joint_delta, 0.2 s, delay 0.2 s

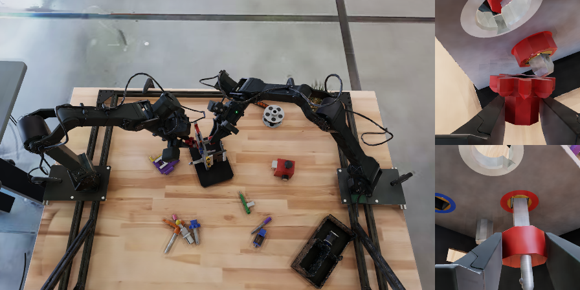R joints -33 137 103 -38 -63 -19, 143 40 85, -67 61 -43, 66 24 -71, 26. L joints 31 88 46 -16 20 28, 132 124 79, -4 -59 -80, -100 5 1, 20. Camera -300 14 1030, 41 1 -91, 1 -100 0

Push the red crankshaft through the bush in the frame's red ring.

R508437414587570472474 L500502510491503502480
